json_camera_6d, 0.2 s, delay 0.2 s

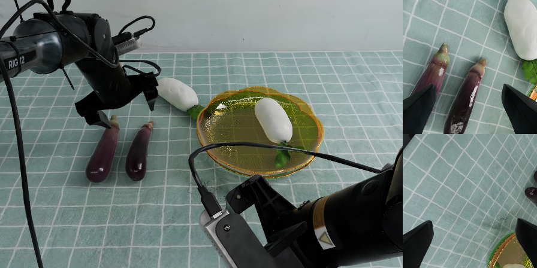R 63 142 388, -38 46 80, -56 -81 19, 101. L -139 -41 649, 10 42 90, 92 -39 8, 82. Camera 521, -1 -70 -71
{"right": {"position": [0.063, 0.142, 0.388], "rotation": [-0.736, 0.373, -0.565, -0.558, -0.807, 0.194], "gripper": 0.101}, "left": {"position": [-0.139, -0.041, 0.649], "rotation": [-0.388, -0.820, 0.421, 0.916, -0.395, 0.076], "gripper": 0.082}}

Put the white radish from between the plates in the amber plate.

{"right": {"position": [0.063, 0.142, 0.388], "rotation": [-0.736, 0.373, -0.565, -0.558, -0.807, 0.194], "gripper": 0.102}, "left": {"position": [-0.100, -0.079, 0.670], "rotation": [-0.662, -0.717, 0.221, 0.747, -0.656, 0.108], "gripper": 0.087}}
